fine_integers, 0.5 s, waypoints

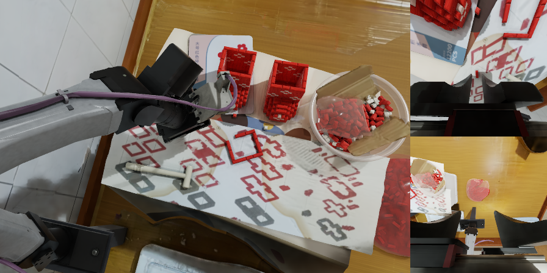R 272 -451 320, 48 -3 -88, -1 -100 2, 87. L 290 189 31, 17 -28 -94, -88 -48 -1, 25. Camera 132 49 639, 23 14 -96, 19 -98 -9
27245,-45113,32028,30210,-117,7636,8700,28969,18930,3080,25354,-15076,4422,2499

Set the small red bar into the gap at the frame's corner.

27246,-45112,32035,30209,-119,7641,8700,28704,19290,1424,25668,-14745,3638,2437
